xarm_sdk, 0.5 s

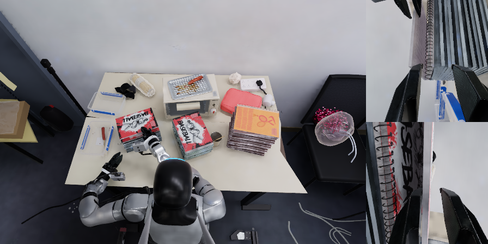R 374 187 144, 77 59 -25, 23 11 97, 17. L 249 292 100, 89 -46 1, 1 0 -100, 31. Camera -113 -44 1037, 51 3 -86, 4 -100 -2
right.set_servo_cartesian([373.5, 187.0, 143.6, 104.8, -2.9, 126.7])
right.set_gripper_position(175)
left.set_servo_cartesian([249.4, 291.8, 100.3, -89.5, 0.1, -117.6])
left.set_gripper_position(319)

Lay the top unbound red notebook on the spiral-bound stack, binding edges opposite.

right.set_servo_cartesian([353.6, 172.7, 132.1, 113.7, -5.8, 125.1])
right.set_gripper_position(192)
left.set_servo_cartesian([249.5, 291.7, 100.4, -89.5, 0.1, -117.6])
left.set_gripper_position(332)
